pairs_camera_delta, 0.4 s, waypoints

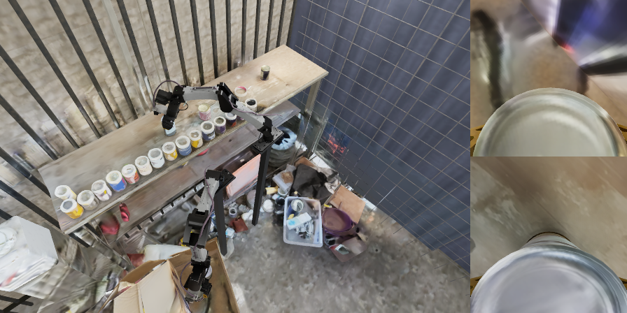R -384 -197 1551, -40 50 77, 11 -81 58, 73. L -191 688 1363, -14 88 44, -96 -24 17, 73. Camera 1816, 0 -58 -81

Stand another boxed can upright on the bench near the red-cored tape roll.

R: position x=+2 y=-4 z=-4 rotation rx=+0.1 ry=-0.3 rz=-0.3 grip=-43 | L: position x=-1 y=-3 z=-18 rotation rx=-1.3 ry=-0.2 rz=+0.1 grip=-42
